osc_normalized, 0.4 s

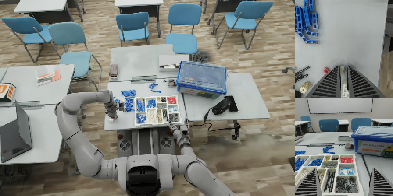R 362 -249 158, 93 2 -37, 2 -100 -3, 119. L 470 231 19, -2 0 -100, -100 -7 2, 15. Camera -129 -33 1271, 53 -1 -85, -5 -100 -3

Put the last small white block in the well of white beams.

[0.000, 0.000, 0.000, 0.000, 0.000, 0.000, -0.98, 0.003, -0.001, -0.008, -0.002, -0.002, -0.009, 0.81]
